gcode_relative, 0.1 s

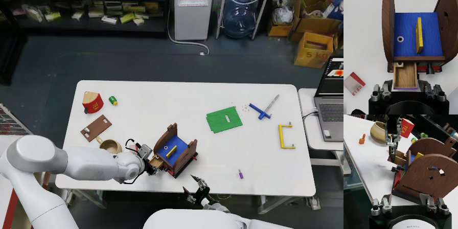R 370 -50 85, 69 52 -51, 73 -53 44, 61. L 445 105 71, 30 -25 -92, -65 -76 0, 57. Camera 48 -13 1338, 46 3 -89, 3 -100 -2

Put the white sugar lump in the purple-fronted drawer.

T1 G91 G1 X0.0 Y0.0 Z0.0 A0.0 B0.0 C0.0 S62.1
T2 G91 G1 X-1.5 Y1.6 Z4.7 A0.0 B0.0 C0.0 S63.7
